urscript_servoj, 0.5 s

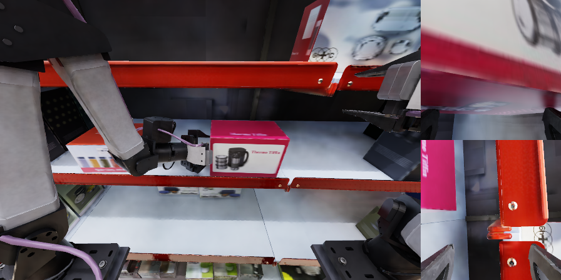R joints -42 17 43 -55 -66 -108, 166 -253 632, 87 45 -20, 25 -6 97, 61. L joints -33 108 25 64 23 75, 303 33 404, 51 -80 -30, -48 3 -88, 86. Camera -94 29 691, 85 -1 -53, -1 -100 1
servoj([-0.7336, 0.2941, 0.7421, -0.9668, -1.1591, -1.8871]) # right
rq_move(82) # right
servoj([-0.5796, 1.8855, 0.4300, 1.1192, 0.4040, 1.3017]) # left
rq_move(11) # left

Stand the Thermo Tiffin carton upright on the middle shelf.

servoj([-0.9275, 0.4941, 1.0415, -1.1656, -1.2335, -1.9970]) # right
servoj([-0.7339, 1.9632, 0.5744, 1.0904, 0.2877, 1.2324]) # left
rq_move(10) # left
